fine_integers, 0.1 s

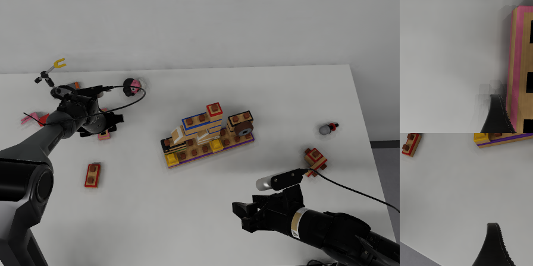R 155 -110 181, 44 55 -71, 33 -83 -44, 49. L 429 252 19, 24 4 -97, 16 -99 0, 44. Camera 5 1 853, 43 -3 -90, -6 -100 1
15464,-10971,18101,-24760,-2727,-7228,4947,42860,25237,1865,-30844,-2442,-3879,4363

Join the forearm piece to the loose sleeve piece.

15470,-10984,18088,-24766,-2736,-7235,4962,42881,25251,1854,-30844,-2470,-3891,4286
